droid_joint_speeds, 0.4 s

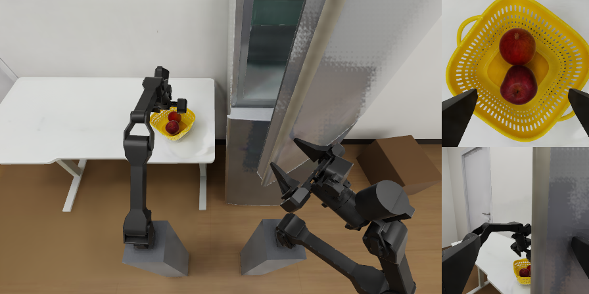R joints 45 17 63 -40 1 0, 95 -157 537, 71 70 11, 70 -71 0, 86. L joints -4 140 130 -60 0 0, 551 216 165, 32 -2 -95, -6 -100 0, 86. Camera -161 8 964, 54 -3 -84, -2 -100 3

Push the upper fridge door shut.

[-0.02, 0.16, -0.05, 0.16, 0.04, -0.02, 0.00, 0.00, 0.00, 0.00, 0.00, 0.00, 0.00, 0.00]
